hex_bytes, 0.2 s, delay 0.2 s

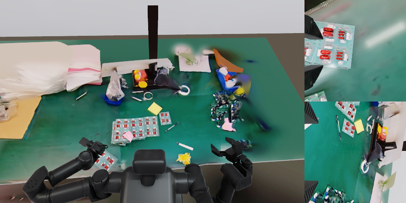R 420 1083 367, -31 58 75, 92 0 39, 108. L -404 1257 337, -12 99 4, 46 2 89, 53. Camera 1357, -1 85 53, 100 1 0

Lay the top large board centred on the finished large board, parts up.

8008008008008008000007FF7FE8048008008007DC
